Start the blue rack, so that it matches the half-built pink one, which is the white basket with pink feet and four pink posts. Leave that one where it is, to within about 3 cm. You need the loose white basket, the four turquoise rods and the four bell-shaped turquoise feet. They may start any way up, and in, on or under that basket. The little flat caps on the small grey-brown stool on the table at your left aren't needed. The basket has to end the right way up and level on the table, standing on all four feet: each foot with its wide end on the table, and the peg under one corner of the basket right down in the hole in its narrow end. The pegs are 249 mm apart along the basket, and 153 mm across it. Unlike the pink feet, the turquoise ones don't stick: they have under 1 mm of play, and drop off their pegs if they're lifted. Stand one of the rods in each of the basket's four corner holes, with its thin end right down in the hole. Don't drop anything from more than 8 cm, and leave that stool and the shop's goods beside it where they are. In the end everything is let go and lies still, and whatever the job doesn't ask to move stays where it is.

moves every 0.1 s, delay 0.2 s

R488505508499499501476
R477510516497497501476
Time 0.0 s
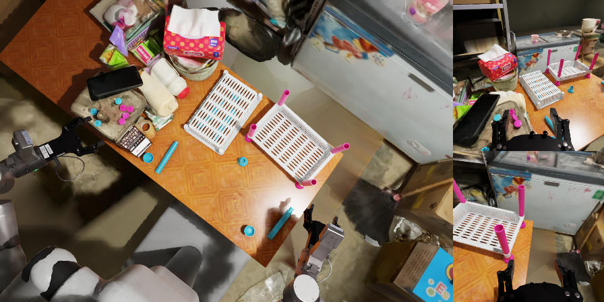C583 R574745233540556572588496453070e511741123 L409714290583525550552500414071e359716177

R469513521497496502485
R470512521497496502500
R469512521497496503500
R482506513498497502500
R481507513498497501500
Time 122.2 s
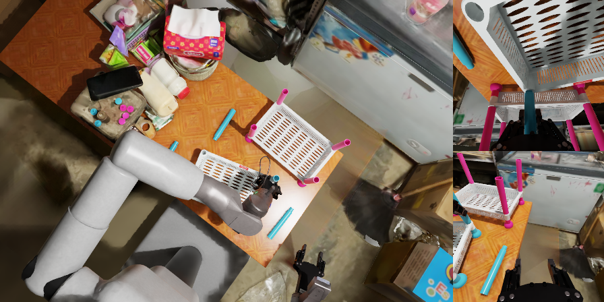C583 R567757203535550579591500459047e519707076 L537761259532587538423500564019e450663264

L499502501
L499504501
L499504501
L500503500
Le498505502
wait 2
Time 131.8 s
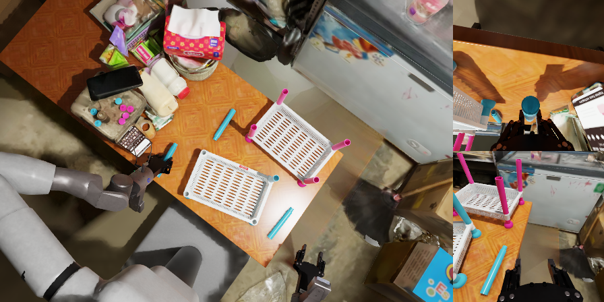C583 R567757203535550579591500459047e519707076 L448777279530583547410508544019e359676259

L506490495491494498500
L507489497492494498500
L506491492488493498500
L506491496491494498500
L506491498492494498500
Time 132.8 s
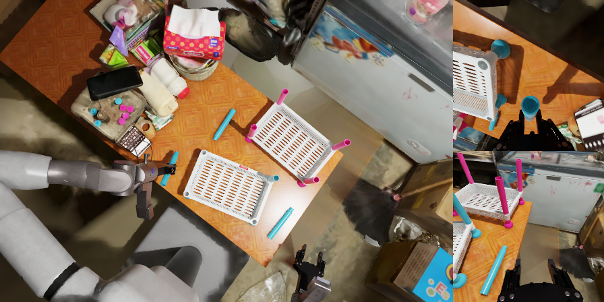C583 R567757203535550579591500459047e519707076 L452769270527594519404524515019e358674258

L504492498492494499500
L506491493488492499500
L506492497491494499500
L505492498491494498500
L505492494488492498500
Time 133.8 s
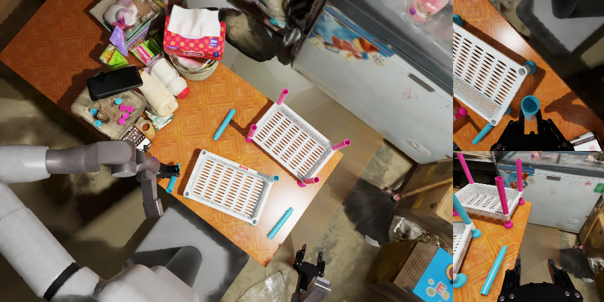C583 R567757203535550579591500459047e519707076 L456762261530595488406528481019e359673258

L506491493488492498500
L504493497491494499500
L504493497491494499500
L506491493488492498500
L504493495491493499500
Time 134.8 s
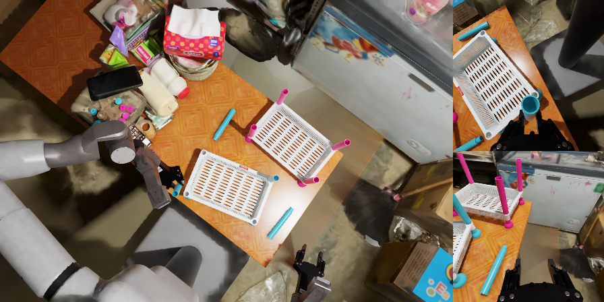C583 R567757203535550579591500459047e519707076 L461754253541582461415518450019e359673258

L503495496491493499500
L503496495490493499500
L505494492486491499500
L503497496491494500500
L500503500496497500500
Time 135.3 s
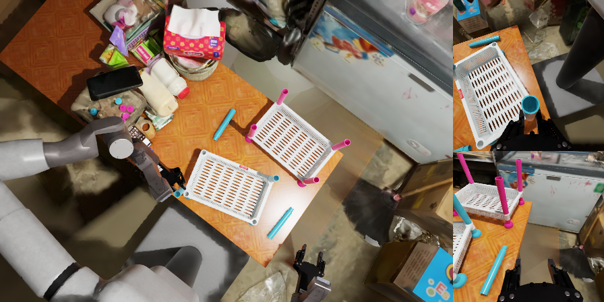C583 R567757203535550579591500459047e519707076 L464750249548572450423508437019e358673258

L500505500498498500500
L500506500498498500500
L501505499
L501505499498499500500
L501505499498499500500
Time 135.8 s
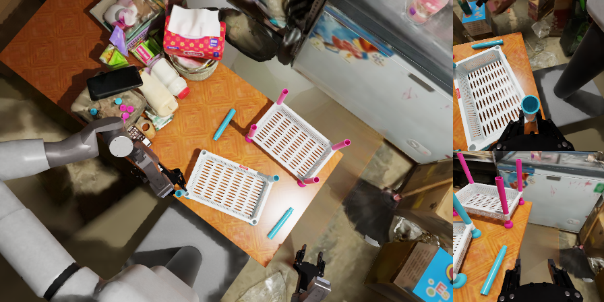C583 R567757203535550579591500459047e519707076 L465751248551568448426504433019e358673258

L501505500498498500500
L501505500
L501505500498499500500
L501505500498499500500
L501506500498498500500
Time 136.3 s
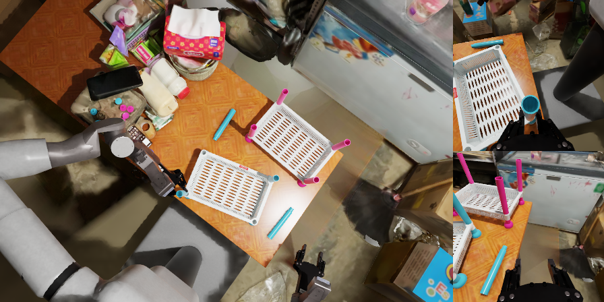C583 R567757203535550579591500459047e519707076 L465753247552567447427502431019e359674259

L501505499
L500504499
hold
hold
hold
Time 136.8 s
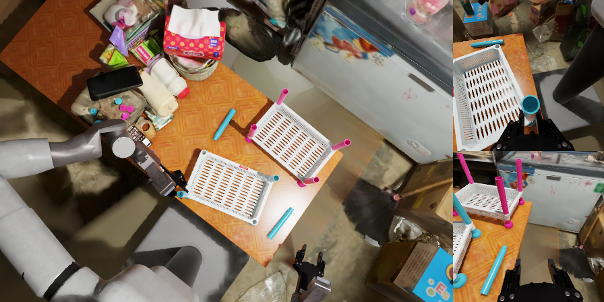C583 R567757203535550579591500459047e519707076 L465755246553565446428501430019e360674259

hold
L500503501499500499500e501501501
L500507501e503502502
L499508500e503502502
L499504499e502501501
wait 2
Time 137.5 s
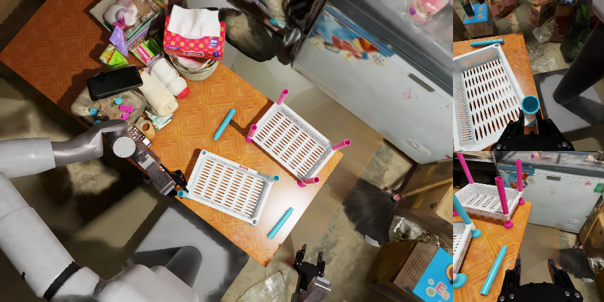C583 R567757203535550579591500459047e519707076 L465757246554564445428501430019e361675260

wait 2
L501501501500500500508
L501503502
L501503501
L500503500
L499504499
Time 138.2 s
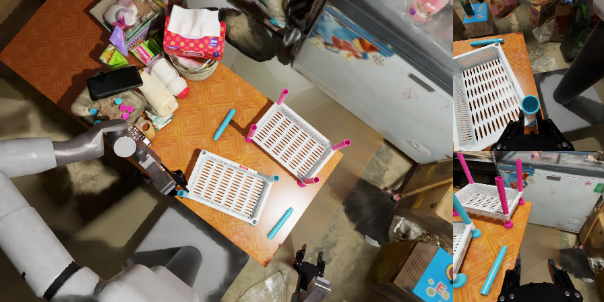C583 R567757203535550579591500459047e519707076 L466757247554564445428501430019e361675260

L499505499
L498506500
L498508500
L497508501
L496508501
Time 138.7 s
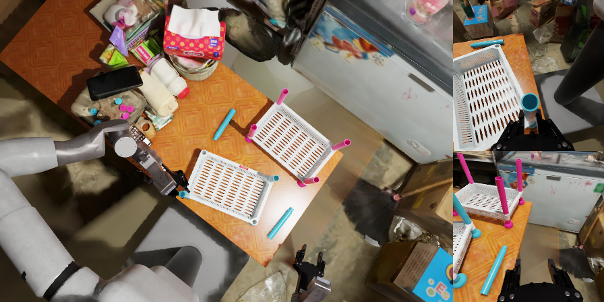C583 R567757203535550579591500459047e519707076 L466758246554563445428502431019e362675261

L496507502
L496507502
L496506502
L496506502
L496506502
L496506501
L496506501
L496505501
L496505501
L496505501
L496505501
L496505501
L496505501
L496505501
L496499501500499502504
L496493501
L497489501
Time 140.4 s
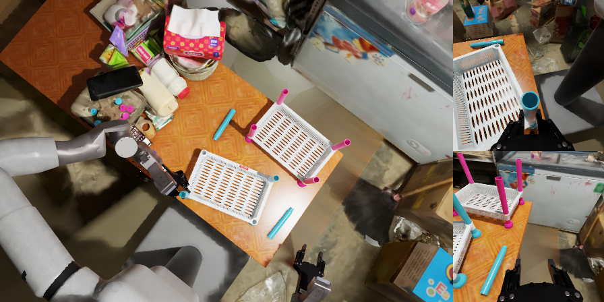C583 R567757203535550579591500459047e519707076 L466758246554563445428501431019e362675261

L501490500
L500496500
hold
hold
hold
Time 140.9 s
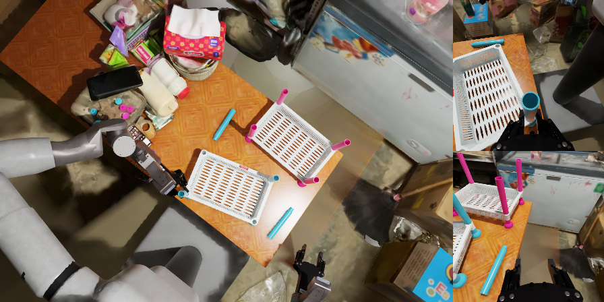C583 R567757203535550579591500459047e519707076 L465756247554564445429500430019e360675260

L499501499499500499500e500501500
L499505499498500498500e502502501
L498508500498499498500e502502502
L499507500e502502502
L499503500
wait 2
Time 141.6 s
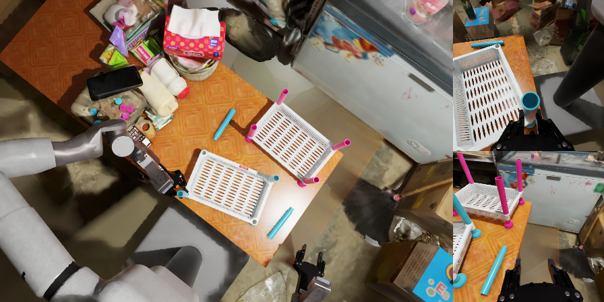C583 R567757203535550579591500459047e519707076 L465757246555562444429501430019e361675260

hold
L500502500500500500508
L500504501
L500504501
L500504500
L500503499
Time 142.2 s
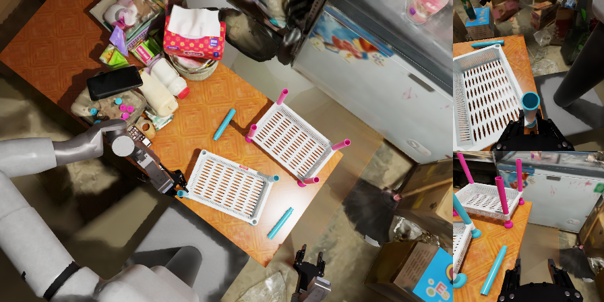C583 R567757203535550579591500459047e519707076 L465758247556562444429501430019e361675260

L499504499
L499505500
L500505500
L500506500
L500504499
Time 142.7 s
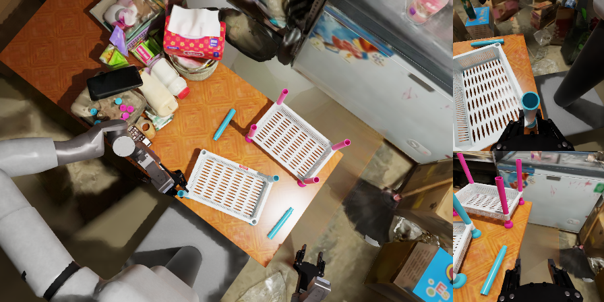C583 R567757203535550579591500459047e519707076 L465759247556562444429501430019e361676261

L499503499
hold
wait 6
L500502500
L500503500
L500504500
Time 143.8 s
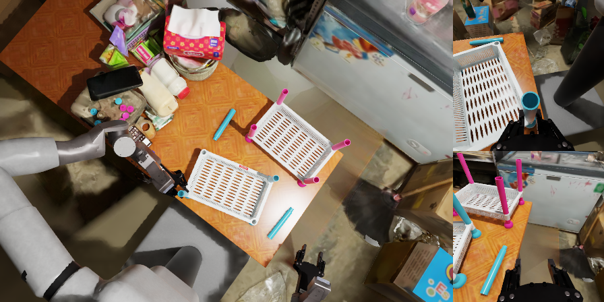C583 R567757203535550579591500459047e519707076 L465761247556562444429501430019e362676261

L500502500
hold
hold
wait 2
L499501500500500501528
L499501500500500501528
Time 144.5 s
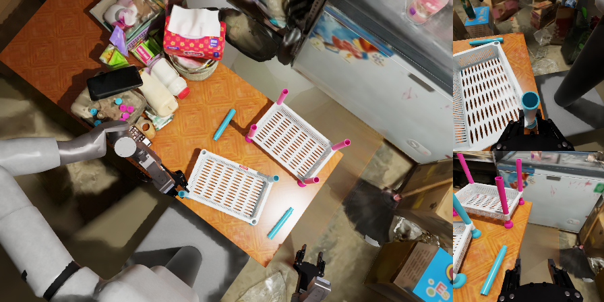C583 R567757203535550579591500459047e519707076 L465762246556562444429501430019e363676262

L500500500499500500518
hold
hold
hold
hold
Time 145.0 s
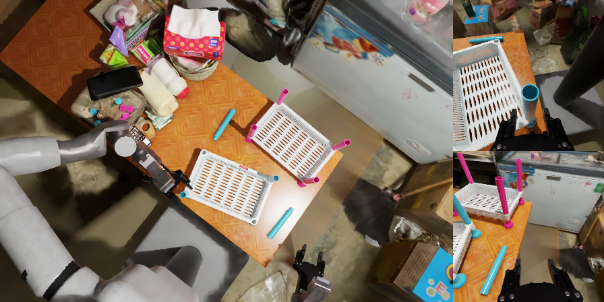C583 R567757203535550579591500459047e519707076 L465762247555562444429500430046e362676261

L499494501500500500496
L497489504
L496486507
L496486508
L498490505
L501492508501498500500
L501491511502496501500
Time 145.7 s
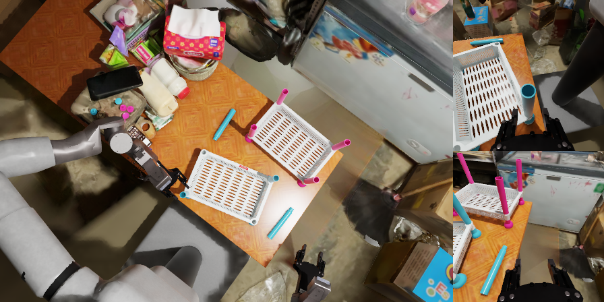C583 R567757203535550579591500459047e519707076 L463758248555562444429499430043e360675260

L502490514502495502500
L502489513502495502500
L502489513502495501500
L502489512502496501500
L503492513502495502500
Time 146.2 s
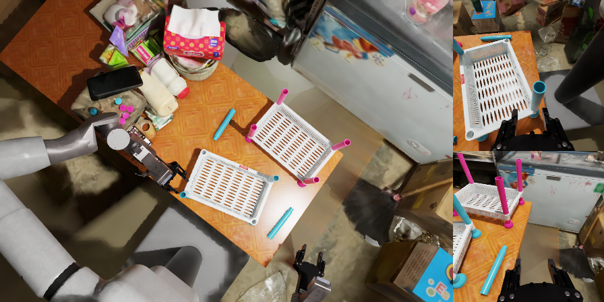C583 R567757203535550579591500459047e519707076 L463754254557565449434499425043e358674258

L505493514502493503500
L506494515502493503500
L506494515503494502500
L506494515503494502500
L507495514502493502500
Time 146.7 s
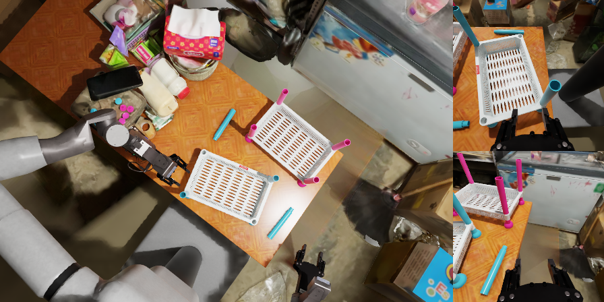C583 R567757203535550579591500459047e519707076 L465751260558569457442498419043e357673257

L507496514502492503500
L507497513502492504500
L509496513502492503500
L506497508501495501500
L506499508501495502500
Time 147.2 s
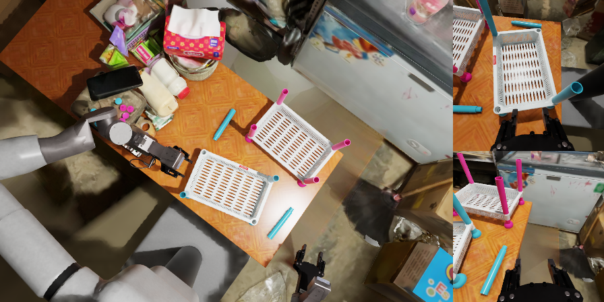C583 R567757203535550579591500459047e519707076 L468750267559574467454497411043e358672257

L507501511501492504500
L510500512501491504500
L508499509500493503500
L508500509500493503500
L509503512500491504500
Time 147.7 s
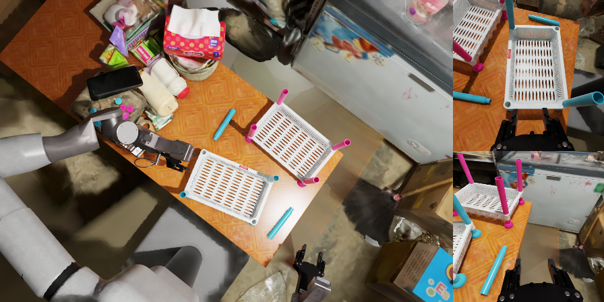C583 R567757203535550579591500459047e519707076 L471750272558578475466495406043e360672259

L510504512500490504500
L507502509500493503500
L506503508500494503500
L508504511500491504500
L509505511500490505500
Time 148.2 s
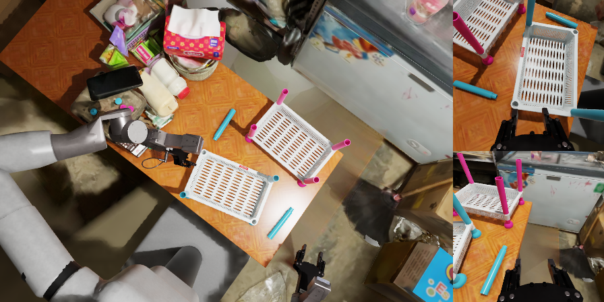C583 R567757203535550579591500459047e519707076 L475752277556581483481493402043e364673263

L506503507500493503500
L506503508500493503500
L507505511499491504500
L510505511499491505500
L506504508500493503500
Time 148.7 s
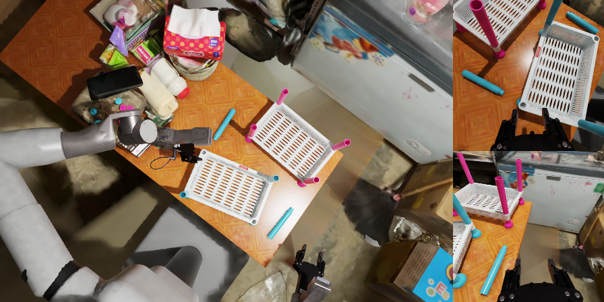C583 R567757203535550579591500459047e519707076 L478754281552585491497491400043e369673266

L507503508500493503500
L507505510499491504500
L510505511500491504500
L506504508500493504500
L506504508500493504500
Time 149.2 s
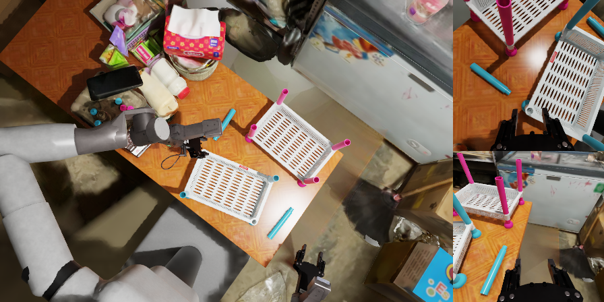C583 R567757203535550579591500459047e519707076 L482756286547588497513489401043e375675270

L507504511500491504500
L509505511499490504500
L506503508500494503500
L506504508500494503500e516495506
L508505510499491504500e520494507
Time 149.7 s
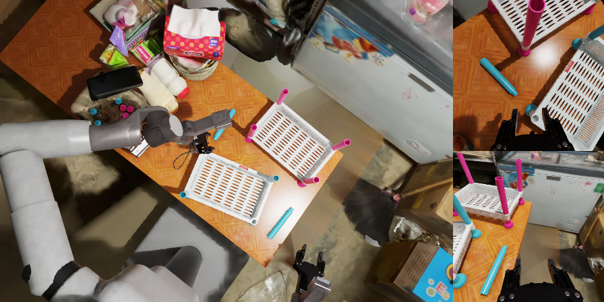C583 R567757203535550579591500459047e519707076 L486758290541591502529490405043e383676273

L509504514501490505500
L507502510501493503500
L507503509500493503500
L507505511499491505500
L509506512499490505500
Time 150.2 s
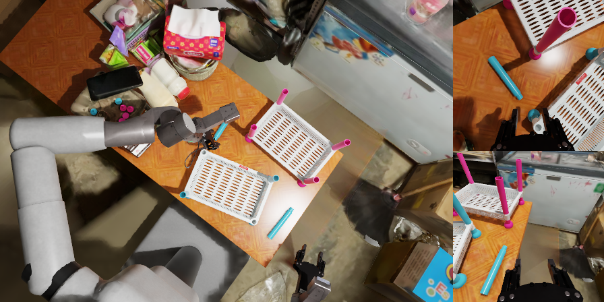C583 R567757203535550579591500459047e519707076 L489761294534594507543491410043e392675276

L506503509500494503500e517493503
L504504509500494503500e517493502
L504506511499491505500
L506508513498489506500
L505504509499493503500
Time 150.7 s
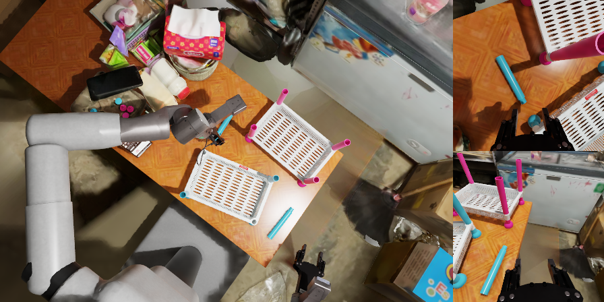C583 R567757203535550579591500459047e519707076 L492764297525596508556492418043e401674278

L503506509499494503500
L502509509498492505500
L502510509498492505500
L502508507499494504500
L500508507499494504500
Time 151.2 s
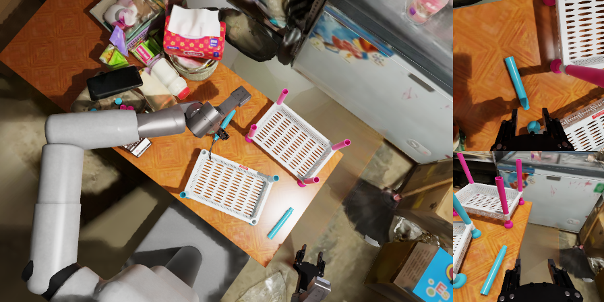C583 R567757203535550579591500459047e519707076 L494767302517598508568494427043e411675278

L501508506498494504500e512512498
L500507507498495503500e511514497
L502507504497495502500
L501506504498495503500
L501505504499496503500
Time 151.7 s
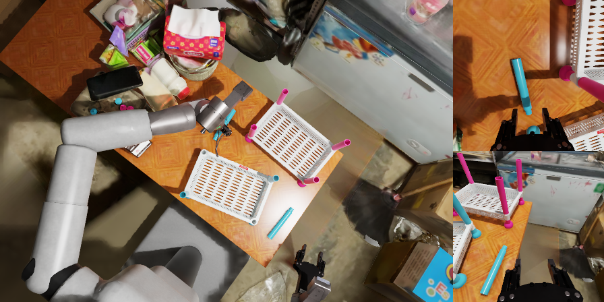C583 R567757203535550579591500459047e519707076 L495771304510599505575496434043e417679277

L502504501498497501500
L501504501498497501500
L501504503499497501500
L501505502498497501500
L500504502499497502500
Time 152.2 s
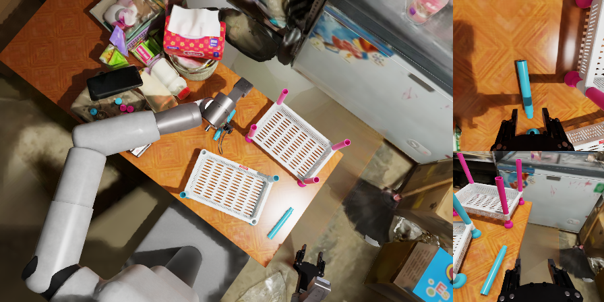C583 R567757203535550579591500459047e519707076 L495773306506600504579498439043e421686275

L501504502499497502500
L502504501498498501500
L501504502498497501500
L500504503499497502500
L501504502498497502500
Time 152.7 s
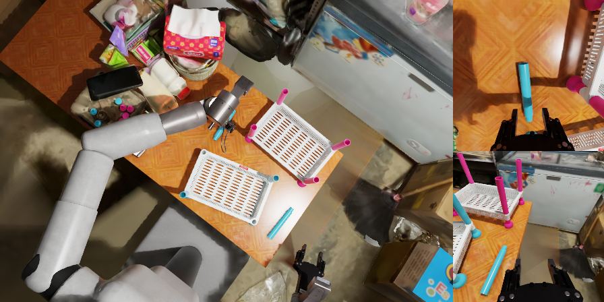C583 R567757203535550579591500459047e519707076 L495775307503600502582499443043e425690273

L501504502498497502500
L500504502499497501500
L500502501
hold
hold
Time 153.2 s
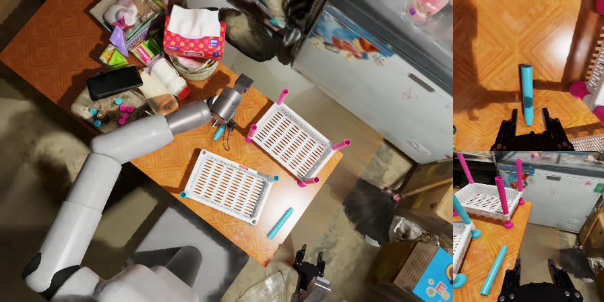C583 R567757203535550579591500459047e519707076 L496777308500600500585500447043e429693271

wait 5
L500510501e503505497
L500529501e508513493
L499535498e509515491
L497521496e504508495
L499505498
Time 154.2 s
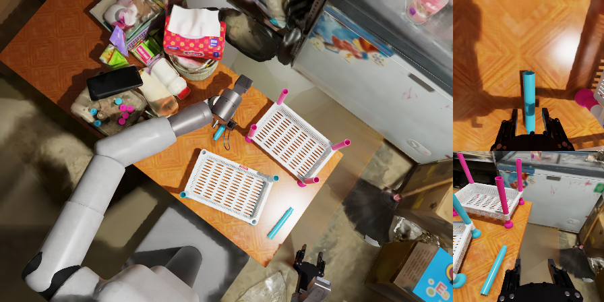C583 R567757203535550579591500459047e519707076 L496783310500600501585500447043e431695270

hold
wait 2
L500500500500500500494
L500500500500500500494
L500500500500500500488
L500500500500500500488
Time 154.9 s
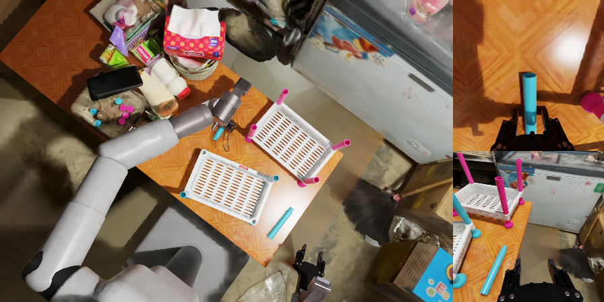C583 R567757203535550579591500459047e519707076 L495787309500600500585500447039e432697269

L500500500500500500488
L500500500500500500488
L500500500500500500488
L500500500500500500489
L500500500500500500490
